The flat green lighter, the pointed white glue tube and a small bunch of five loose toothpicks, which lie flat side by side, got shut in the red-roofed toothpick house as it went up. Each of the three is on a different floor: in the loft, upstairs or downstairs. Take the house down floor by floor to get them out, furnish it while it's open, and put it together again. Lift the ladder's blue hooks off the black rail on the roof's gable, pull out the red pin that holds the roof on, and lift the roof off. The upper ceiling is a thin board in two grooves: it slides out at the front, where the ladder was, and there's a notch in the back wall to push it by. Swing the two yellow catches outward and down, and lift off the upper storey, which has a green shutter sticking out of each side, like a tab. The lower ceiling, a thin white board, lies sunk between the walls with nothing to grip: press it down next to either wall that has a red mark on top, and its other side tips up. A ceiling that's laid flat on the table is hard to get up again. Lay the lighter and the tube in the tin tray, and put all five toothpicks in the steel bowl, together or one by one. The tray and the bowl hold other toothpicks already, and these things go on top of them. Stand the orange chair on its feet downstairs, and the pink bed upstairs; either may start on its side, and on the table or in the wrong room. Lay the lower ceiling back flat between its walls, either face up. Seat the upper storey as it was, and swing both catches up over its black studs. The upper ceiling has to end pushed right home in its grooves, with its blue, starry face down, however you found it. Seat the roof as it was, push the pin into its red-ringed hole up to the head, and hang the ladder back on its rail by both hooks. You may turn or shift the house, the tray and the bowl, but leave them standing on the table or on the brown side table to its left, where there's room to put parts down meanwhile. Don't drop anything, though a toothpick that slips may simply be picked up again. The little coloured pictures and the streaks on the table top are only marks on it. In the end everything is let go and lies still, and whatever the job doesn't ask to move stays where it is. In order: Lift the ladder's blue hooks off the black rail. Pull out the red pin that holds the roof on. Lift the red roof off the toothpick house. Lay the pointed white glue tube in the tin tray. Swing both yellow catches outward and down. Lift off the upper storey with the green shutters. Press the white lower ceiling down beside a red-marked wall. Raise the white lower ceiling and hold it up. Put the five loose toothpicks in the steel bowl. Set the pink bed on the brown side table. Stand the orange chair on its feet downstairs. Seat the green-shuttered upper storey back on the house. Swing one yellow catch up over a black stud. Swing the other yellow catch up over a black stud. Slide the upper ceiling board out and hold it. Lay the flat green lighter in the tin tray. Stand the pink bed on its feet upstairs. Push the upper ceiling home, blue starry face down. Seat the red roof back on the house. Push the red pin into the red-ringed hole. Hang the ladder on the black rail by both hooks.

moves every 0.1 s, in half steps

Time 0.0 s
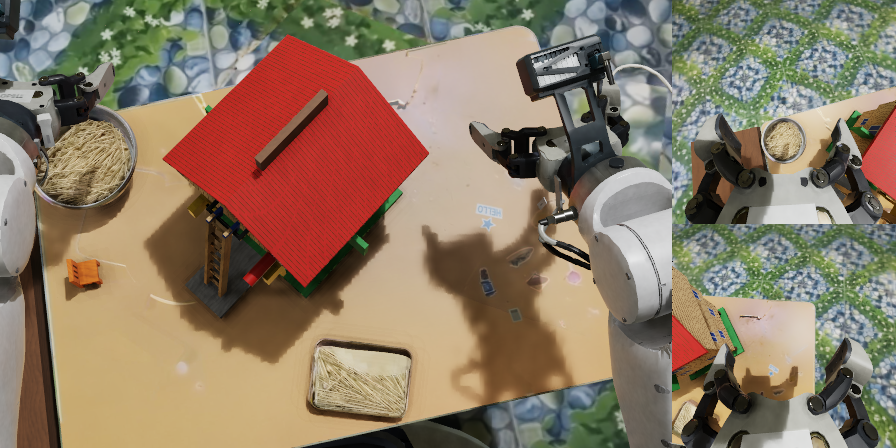C576 R547697331475557578596501530127e578694213 L428688339501557582600502497126e425680213

L515508476504510499488
L531516452511518495488
L525520447509516495492
L525522447508518497485
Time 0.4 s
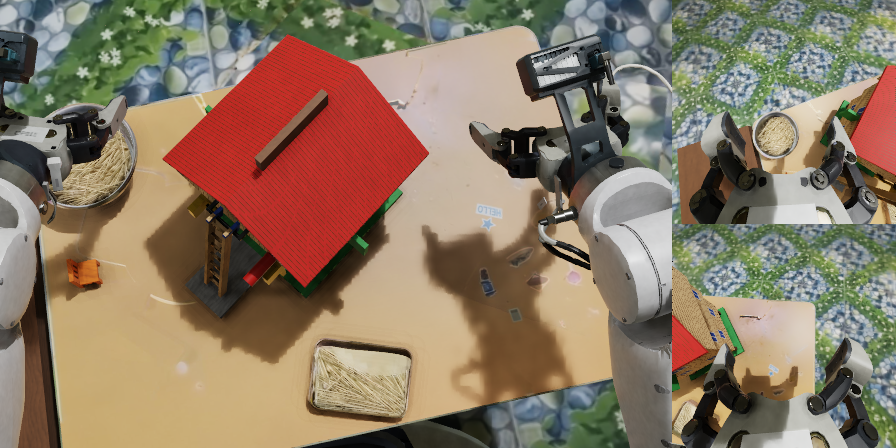C576 R547697331475557578596501530127e578694213 L434690332512551585599499486113e424681202

L530518441510520497486
L528522443508518497491
L528520443509518495485
L532522440511520495486
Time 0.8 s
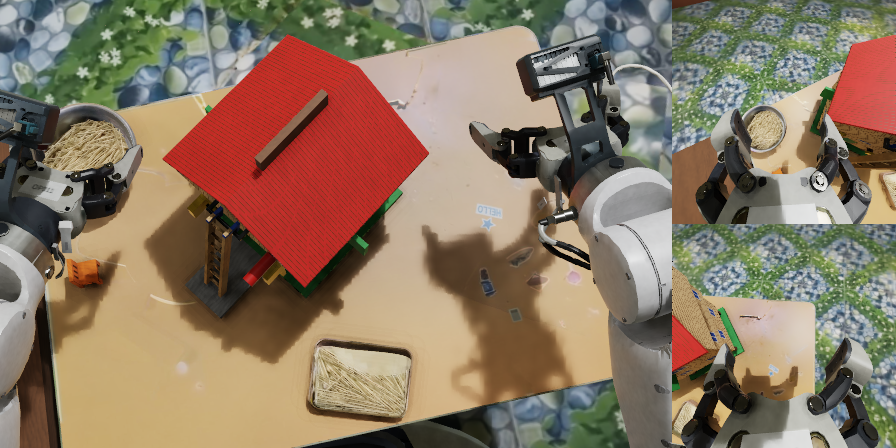C576 R547697331475557578596501530127e578694213 L441693321526543586596498472093e423680189

L532524438509520495490
L533526436509522495483
L533524436511522495485
L533526436511522495491
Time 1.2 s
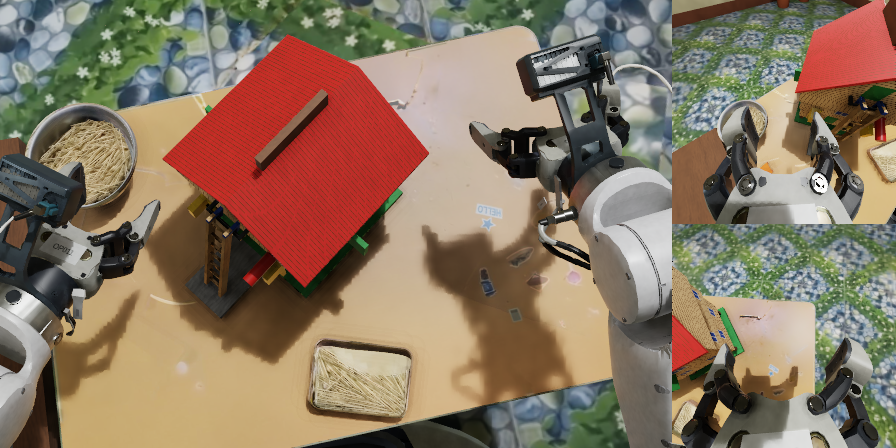C576 R547697331475557578596501530127e578694213 L449697308542534584590498456074e421676176

L533526436511522495484
L531528435508520497485
L530528441506518497490
L521520460504514497500
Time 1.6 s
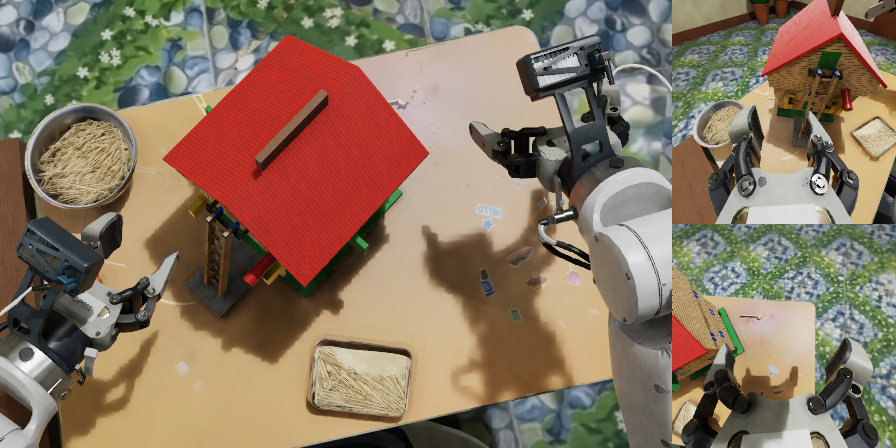C576 R547697331475557578596501530127e578694213 L454700298553527580583499445060e420672169

L517518466502512498485
L516514468504510499485
L516514470504510499490
L516514474502508498500
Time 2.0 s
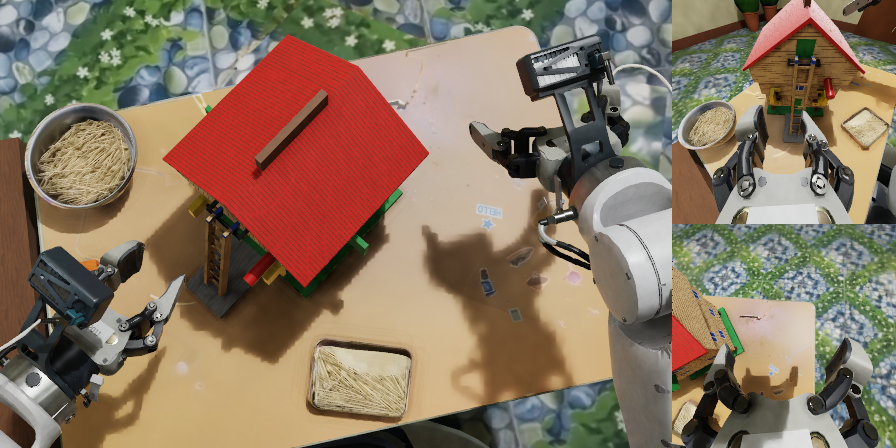C576 R547697331475557578596501530127e578694213 L458702291560523577579500438045e419670166

L511512479502508498500
L511510481500506498500
L508508485500504498500
L510506485502506498500
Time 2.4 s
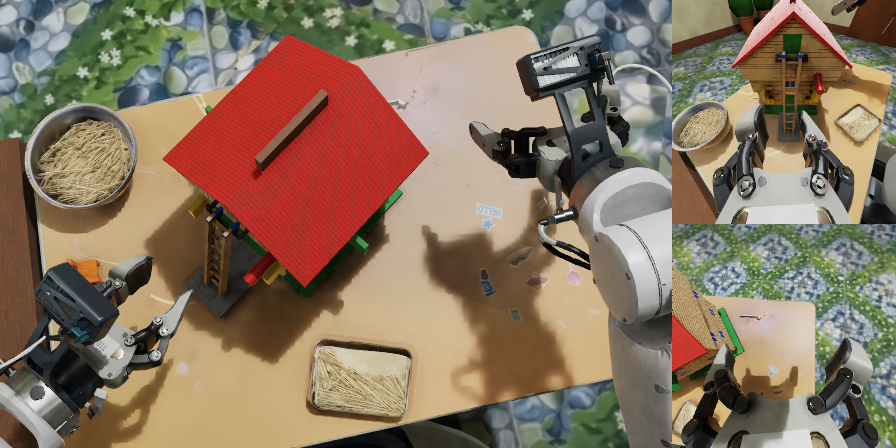C576 R547697331475557578596501530127e578694213 L460703288563521575576500436045e418669165

L508508485e484490500
L506508487500504500500e482490498
L505506491
L503504496
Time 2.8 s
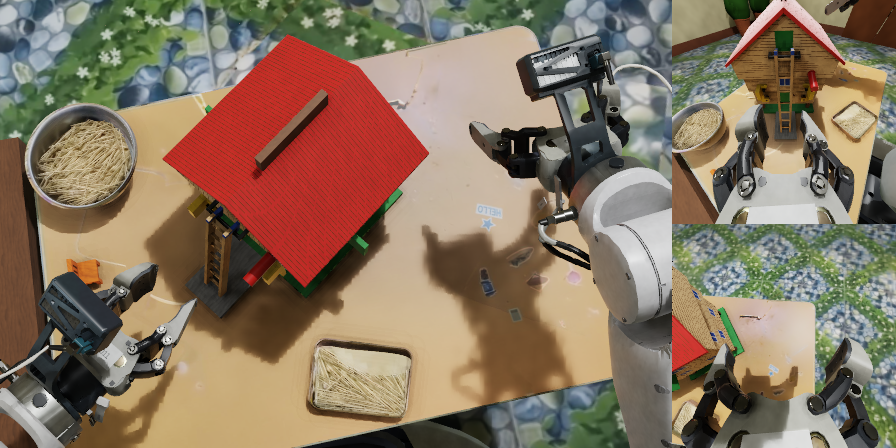C576 R547697331475557578596501530127e578694213 L461704286565520573575501434045e416668165

L503504496
L500502498
hold
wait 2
L516506518
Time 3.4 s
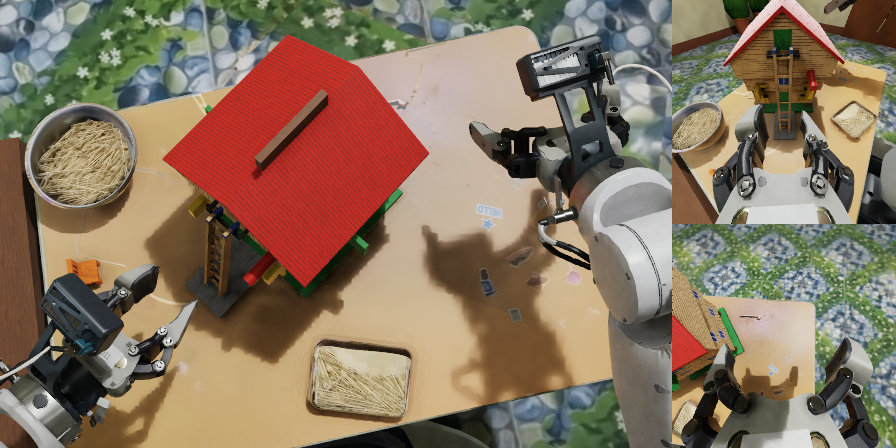C576 R547697331475557578596501530127e578694213 L461705287565521573574500433045e416668165

L534512535498502502500
L541508544
L538506545
L528504532
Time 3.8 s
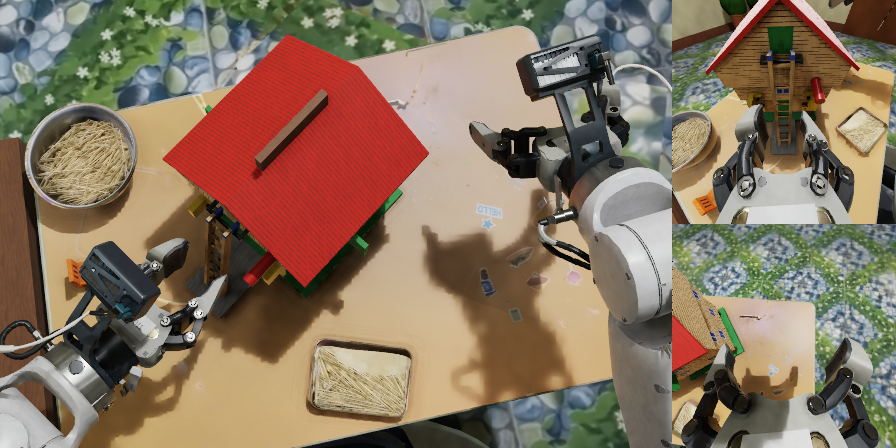C576 R547697331475557578596501530127e578694213 L468708294566522572574500433045e419673172

L519500521
L510500513
L507500511
L503500506502500500470
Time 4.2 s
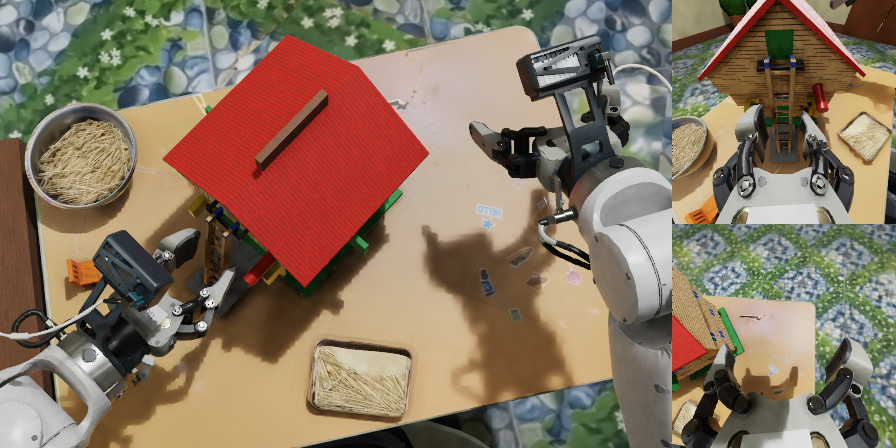C576 R547697331475557578596501530127e578694213 L470708296566522572574500432040e420675174

L501498504502500500470
L501496504500498498480
L501498504500498498490
L502498502502500500490
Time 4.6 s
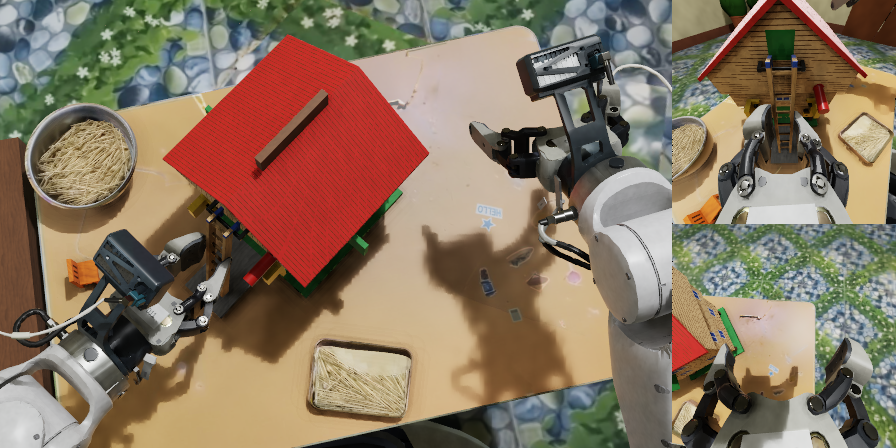C576 R547697331475557578596501530127e578694213 L471708296566521572574500433026e420675174

L500498502502500500490
L498482500
L496466497
L472464470
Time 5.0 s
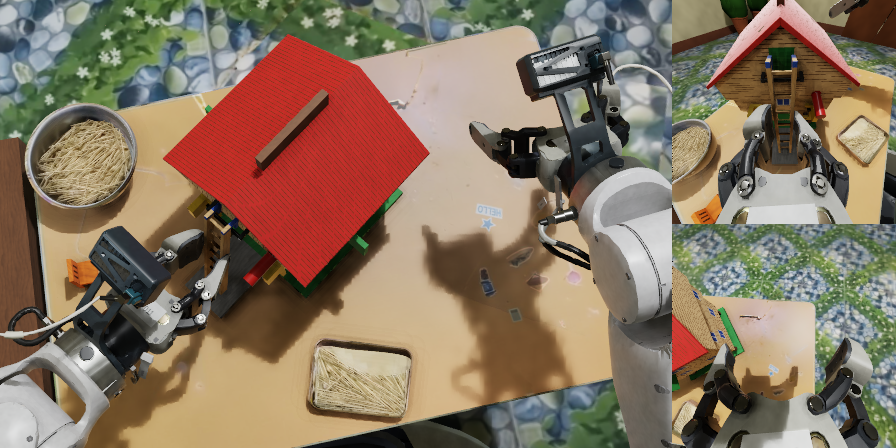C576 R547697331475557578596501530127e578694213 L470704295566521572574500433026e420674173

L447476441
L460494454
L486500484
hold
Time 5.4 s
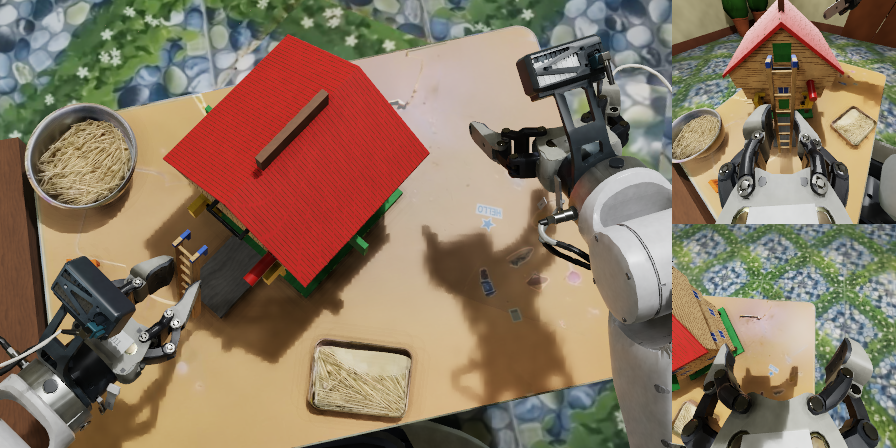C576 R547697331475557578596501530127e578694213 L464702289566521573574500433026e417669166

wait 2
L494518469486514526490
L490540440471528551490
L485542429470532561490
L487540432470532561490
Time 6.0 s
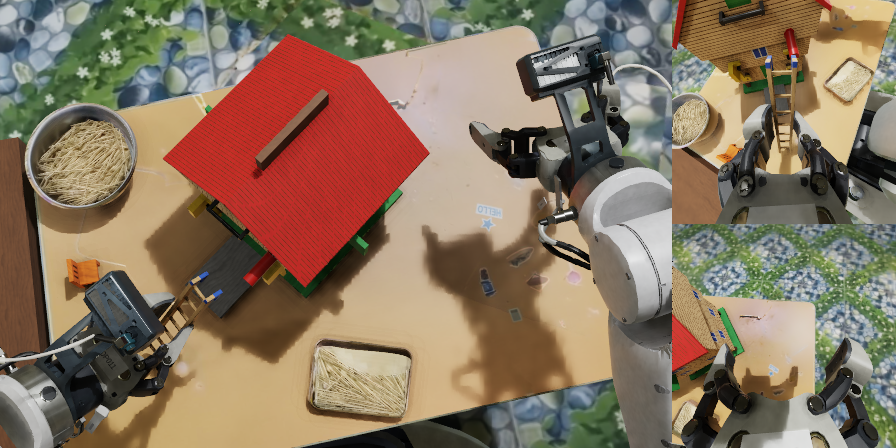C576 R547697331475557578596501530127e578694213 L461711277563557553559509420026e406663168

L491538432470532557490e426456541
L492534436473532553490e430464557
L492536438475532551490
L493534443475530549490
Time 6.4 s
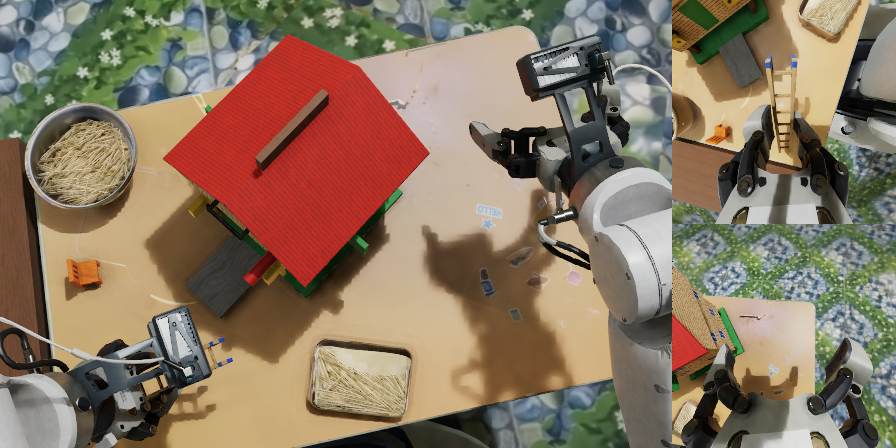C576 R547697331475557578596501530127e578694213 L458720263542587525537509407026e396658178

L496528451476526543490
L499526460478526542490e490514575
L502522468483522534490e492510576
L500520472484520530490
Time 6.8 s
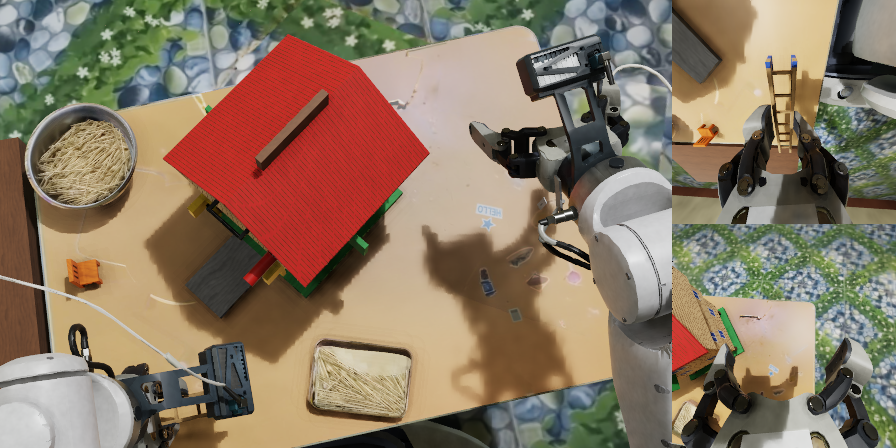C576 R547697331475557578596501530127e578694213 L456726254517598506519503402026e394660190

L497526479489512521490
L504528488494508511490e496498534
L500536486495504505490e484486526
L495538489
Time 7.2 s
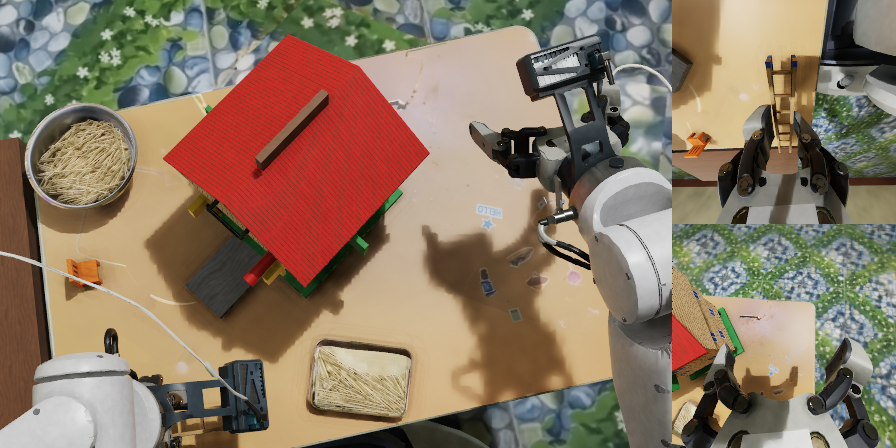C576 R547697331475557578596501530127e578694213 L456732252510599501514500401026e394661196

L495534491
L499526494
L503518496e489490519
L503512496e487484522
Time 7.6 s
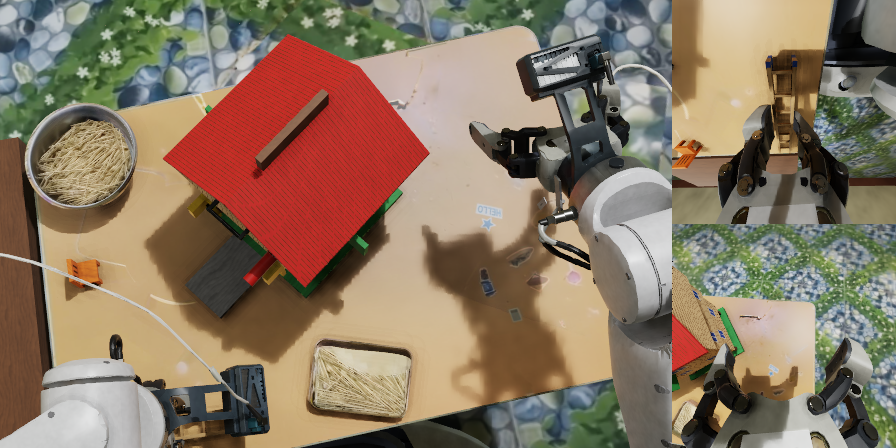C576 R547697331475557578596501530127e578694213 L456736251510599501514500401026e393660197

L498506500500502502516
L498504500500500502517
L498502500500500500513
hold
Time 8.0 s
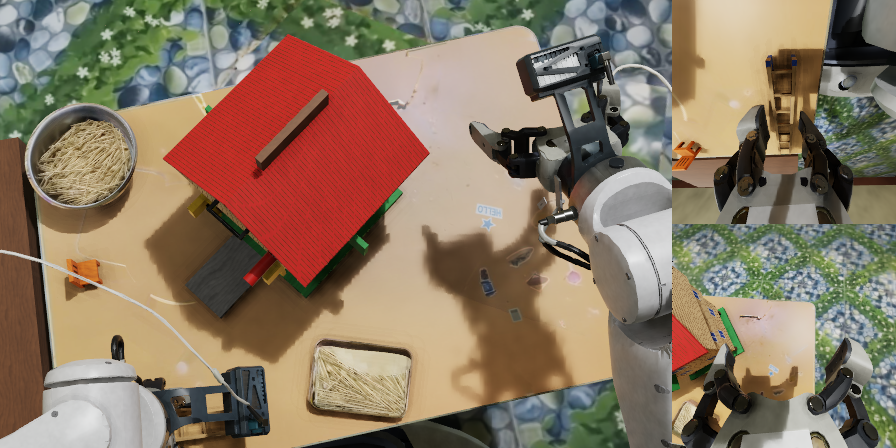C576 R547697331475557578596501530127e578694213 L456737251510600501514499401041e392659199

hold
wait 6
L503474504500496498500
L507448511503494496500
L516430532509486491500
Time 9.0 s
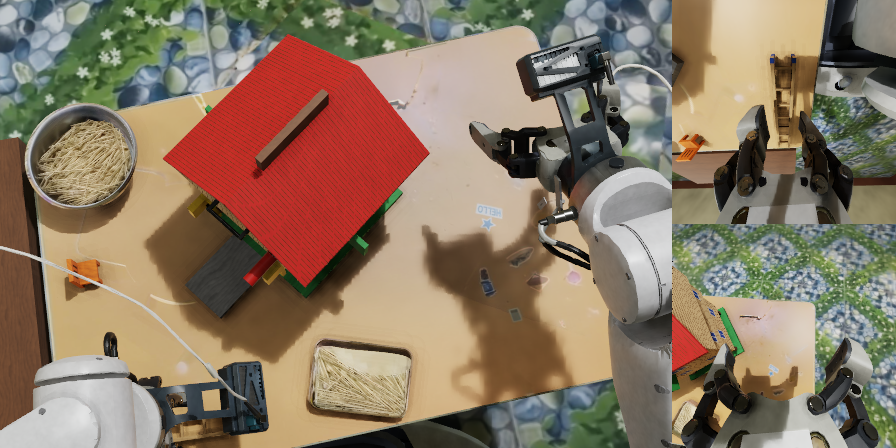C576 R547697331475557578596501530127e578694213 L457731252512599501518499402041e391658199

L523426541510480487500e479472523
L536420565515466476495e480472526
L545414585520456470495
L550408593523450467493
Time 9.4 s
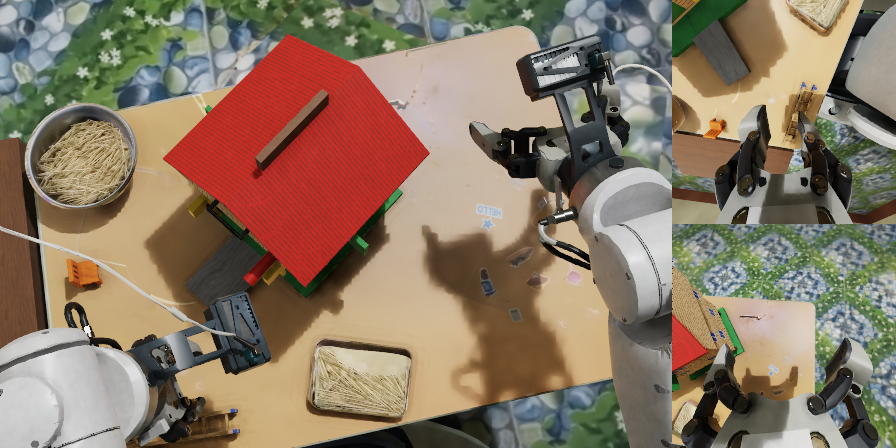C576 R547697331475557578596501530127e578694213 L463717262524596513539503408037e389654202

L558404596523448463500
L558404594523448461494e516520518
L558404592521448462500e525526525
L533440555513472479500
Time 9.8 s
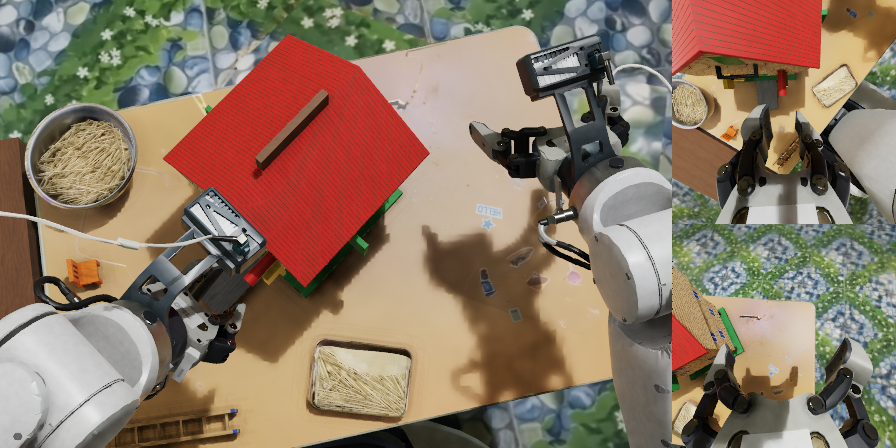C576 R547697331475557578596501530127e578694213 L475697283538583541573500432031e392659206

L514476516505494493500
L502496500
L504496501
L502496500
L502496500
hold
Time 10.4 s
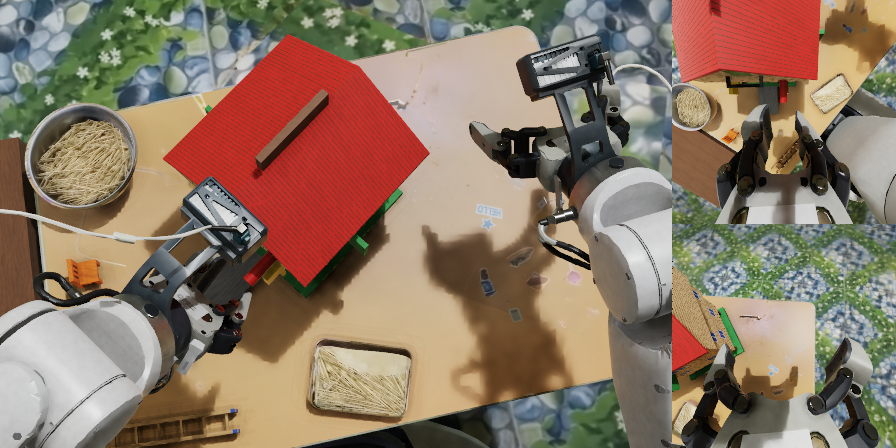C576 R547697331475557578596501530127e578694213 L476696284539582543574500433030e393660206

hold
hold
L511516511
L519532523500502500500
L519538521
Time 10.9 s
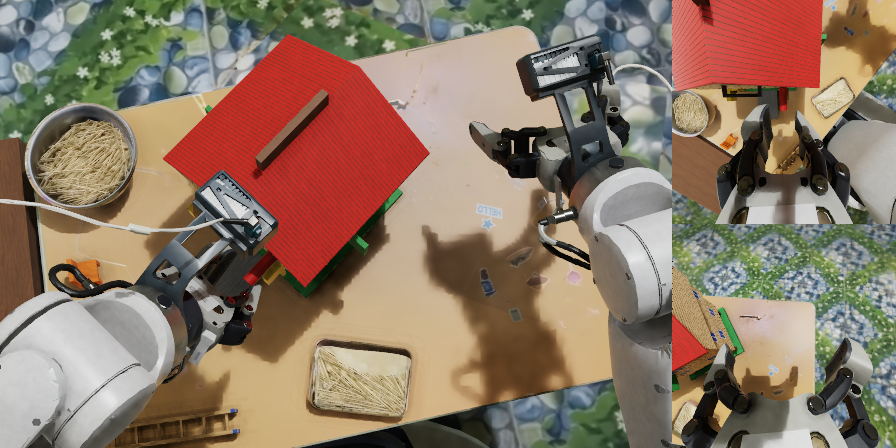C576 R547697331475557578596501530127e578694213 L478699287539581543574500433030e396662208

L516534516
L511524510
L507518507e500498512
L503512504e496494512
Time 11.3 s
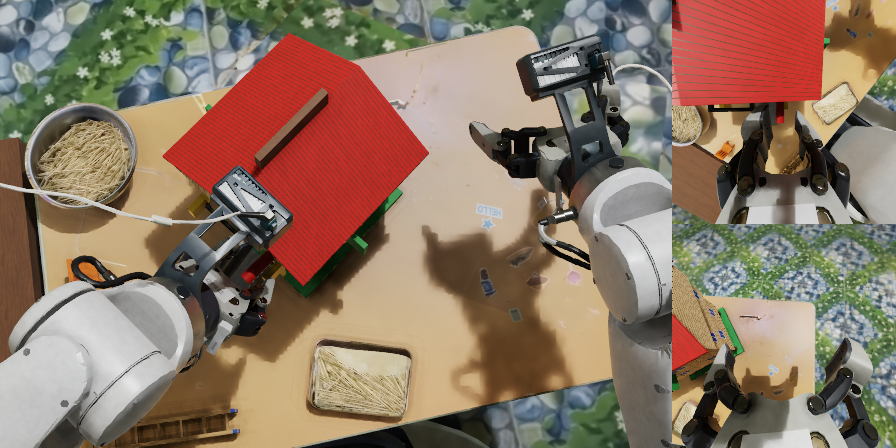C576 R547697331475557578596501530127e578694213 L481703289540581543574499432030e397664210

L497510504
L496506501500500502469
L496506501500500502469
L496504501500500502482
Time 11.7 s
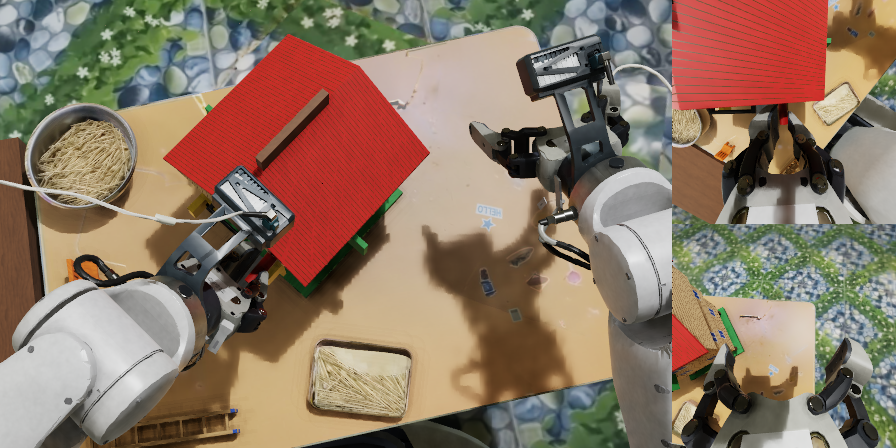C576 R547697331475557578596501530127e578694213 L481703289540581543574500432011e397663211

L498504500500500502490
L498504500500500502490
L498504500500500500490
L484504482
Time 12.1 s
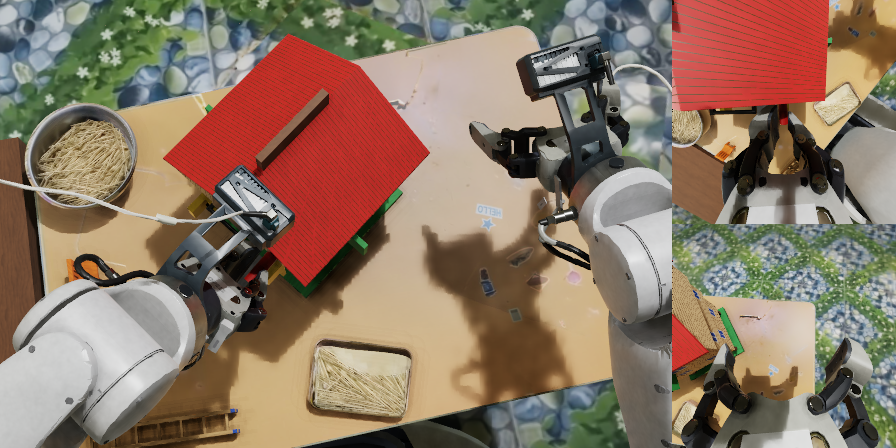C576 R547697331475557578596501530127e578694213 L480704289539581543574500432011e396662210

L468504466
L461502457
L463500457
L479498473
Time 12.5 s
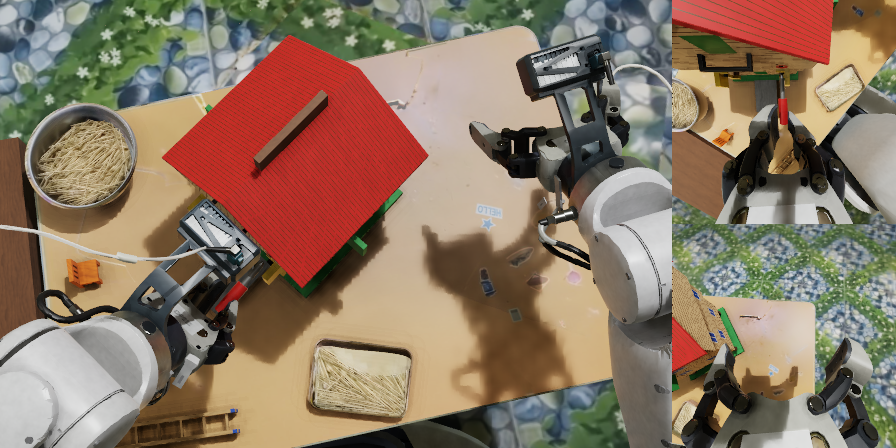C576 R547697331475557578596501530127e578694213 L473705282539582543574500433011e391657203

L495496489
L504494499
L504494501
L504494501
L504494501
